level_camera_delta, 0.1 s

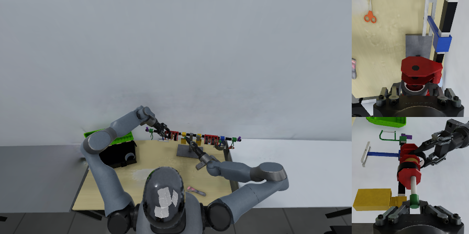R 52 942 641, -59 -7 80, 0 -100 -9, 18. L -77 928 661, 57 82 -2, 15 -8 99, 52. Camera 1242, -2 74 68, 100 3 0

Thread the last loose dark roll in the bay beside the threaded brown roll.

R492501501499500500482 L500500500500500500459
